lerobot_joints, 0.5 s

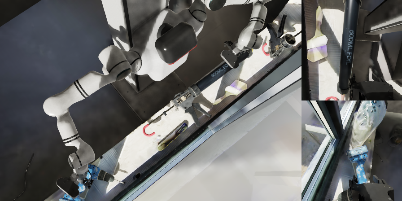R joints -5 50 -105 -77 -110 -62 245, 204 -642 133, 10 -33 -94, -96 -28 0, 64. L joints -25 -67 125 117 109 101 210, 142 342 115, -24 20 -95, -97 -8 23, 63. Camera 373 -369 1495, -19 15 -97, 62 78 0
{"right_j1.pos": -4.6, "right_j2.pos": 49.7, "right_j3.pos": -104.8, "right_j4.pos": -77.3, "right_j5.pos": -109.6, "right_j6.pos": -61.7, "right_j7.pos": 244.5, "right_grip.pos": 100, "left_j1.pos": -24.7, "left_j2.pos": -67.3, "left_j3.pos": 125.1, "left_j4.pos": 117.2, "left_j5.pos": 109.2, "left_j6.pos": 101.3, "left_j7.pos": 210.2, "left_grip.pos": 98}

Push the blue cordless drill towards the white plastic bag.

{"done": true}
